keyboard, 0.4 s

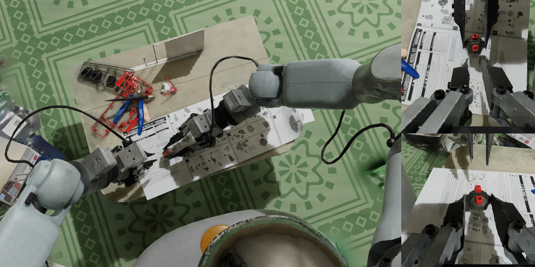R -76 1202 213, -79 43 -44, -49 0 87, 26. L -113 1174 195, 54 78 30, 49 0 -87, 14. Camera 1237, 0 98 21, 100 0 0

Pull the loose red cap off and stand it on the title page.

R> a6 f5 s4 k1 e1 j2 x13 L> d4 f2 w2 e2 x1
